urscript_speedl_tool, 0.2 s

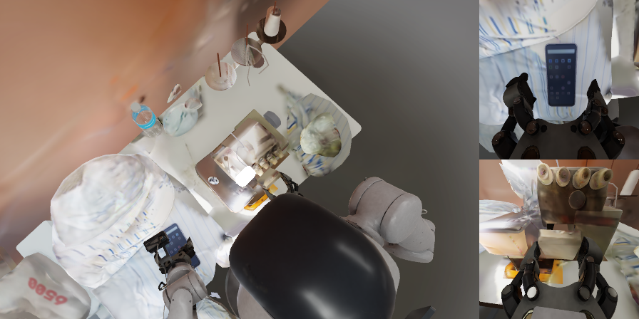R 115 1196 170, -70 -17 69, 70 -2 71, 76. L -212 1168 -58, -29 87 41, 84 2 54, 102. Camera 1269, 0 98 20, 100 0 0

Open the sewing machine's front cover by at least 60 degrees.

speedl(in_tool([-0.002, -0.002, -0.023, 0.00, 0.32, -0.02]), a=5) # right
rq_move(60) # right
speedl(in_tool([0.000, 0.000, 0.000, 0.00, 0.00, 0.00]), a=5) # left
rq_move(39) # left
